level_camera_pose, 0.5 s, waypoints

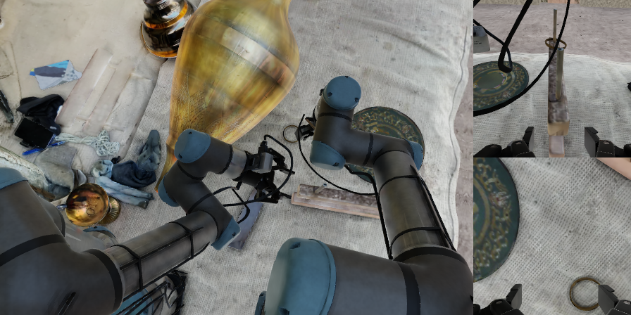R 196 940 382, 1 99 12, -93 5 -36, 87. L 94 865 203, 75 64 -14, -19 0 -98, 61. Camera 1030, -5 95 31, 100 5 0
R549735346501599512407505464087 L523716301575564486481500402061

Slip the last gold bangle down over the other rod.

R533754353494600506423500437088 L523716301575564486481500402062
